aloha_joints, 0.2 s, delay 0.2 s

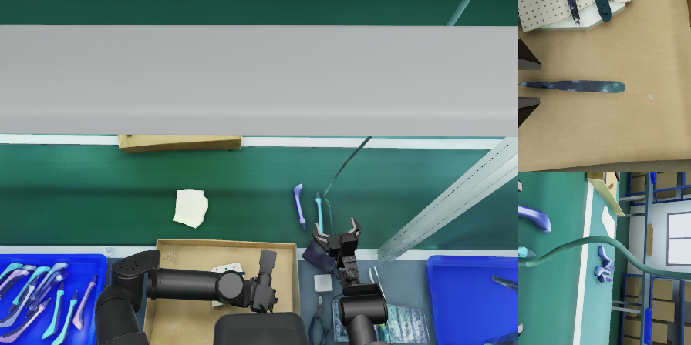R joints 18 -10 1 -108 -8 10 4, 462 -233 125, 95 13 -27, 14 -99 2, 107. L joints -51 28 -100 -110 131 9 79, 217 -5 42, 0 0 -100, -19 -98 0, 28. Camera 67 -5 1356, 41 1 -91, 1 -100 0
[-0.897, 0.481, -1.745, -1.928, 2.280, 0.158, 1.384, 0.26, 0.313, -0.181, 0.020, -1.878, -0.133, 0.182, 0.063, 1.00]

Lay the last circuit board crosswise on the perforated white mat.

[-0.900, 0.458, -1.788, -1.867, 2.265, 0.150, 1.323, 0.26, 0.313, -0.181, 0.020, -1.878, -0.133, 0.182, 0.063, 1.00]
